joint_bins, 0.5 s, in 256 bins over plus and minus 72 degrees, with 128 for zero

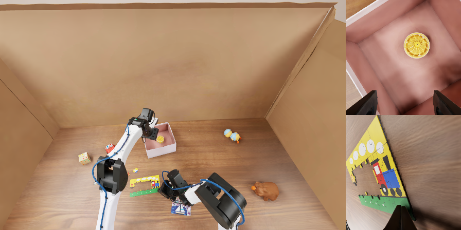R joints 38 105 33 25 -22 69, 259 32 14, 27 68 -68, -27 -63 -73, 1. L joints -19 137 132 -59 0 0, 537 71 142, 41 -14 -90, -32 -95 0, 54. Camera -47 -32 909, 70 -3 -72, -6 -100 -1

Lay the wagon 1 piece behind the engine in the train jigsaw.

128 128 128 128 128 128 8 141 101 76 126 128 131 108
